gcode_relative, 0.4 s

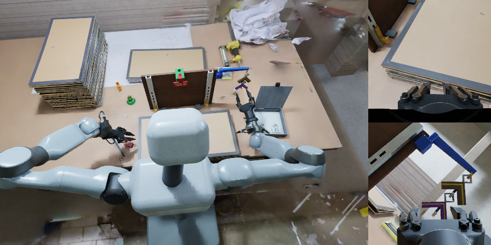R 530 -434 189, 96 16 24, -6 -71 71, 64. L 344 226 87, 15 -60 -79, -97 -25 0, 27. Camera -193 -37 1215, 47 -3 -88, -9 -100 -1

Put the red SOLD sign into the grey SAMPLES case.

T1 G91 G1 X-21.5 Y-1.7 Z6.2 A0.0 B0.0 C0.0 S65.3
T2 G91 G1 X0.0 Y0.0 Z0.0 A0.0 B0.0 C0.0 S26.8
